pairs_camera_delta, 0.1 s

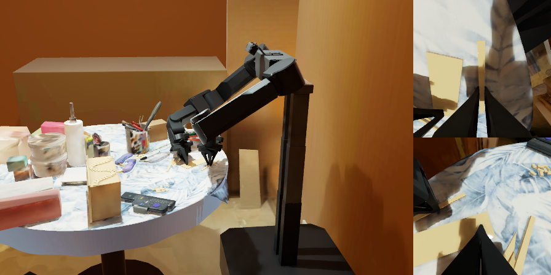R -92 116 1959, 31 86 -42, -91 13 -40, 0. L 15 119 1959, 0 94 35, 84 19 -50, 9. Camera 796, 0 -94 -34

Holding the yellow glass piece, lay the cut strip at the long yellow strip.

R: position x=+1 y=+3 z=+3 rotation rx=+1.1 ry=+0.3 rz=-0.1 | L: position x=+13 y=-6 z=-18 rotation rx=-0.1 ry=+0.2 rz=-0.4 grip=-9
